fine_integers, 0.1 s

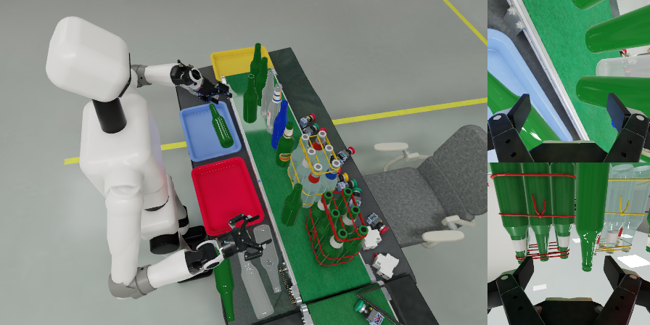R 387 -304 230, 98 20 0, -20 98 0, 88. L 381 372 153, 69 -3 -72, 67 -35 65, 88. Camera 227 -661 1215, 13 53 -84, 97 -23 0
38720,-30412,23011,-1531,15655,1560,8805,38053,37243,15346,21190,14463,8255,8825

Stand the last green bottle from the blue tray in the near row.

38729,-30385,22986,-1542,15654,1569,8840,36719,35706,15199,20747,15597,6740,8840
